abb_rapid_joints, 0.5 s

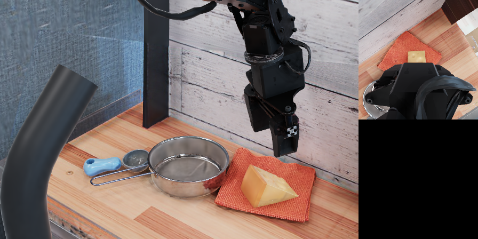R joints -1 16 11 -9 52 37, 367 -23 94, 15 -12 -98, -56 -83 2, 49. Camera -109 -282 423, 67 55 -51, 63 -77 0
MoveAbsJ [-1.0,15.6,11.0,-8.8,51.8,37.5], vmax, fine, tool0;
g_MoveTo 48.8;

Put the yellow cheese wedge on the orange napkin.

MoveAbsJ [-1.0,15.4,10.9,-8.7,51.9,37.3], vmax, fine, tool0;
g_MoveTo 50.6;
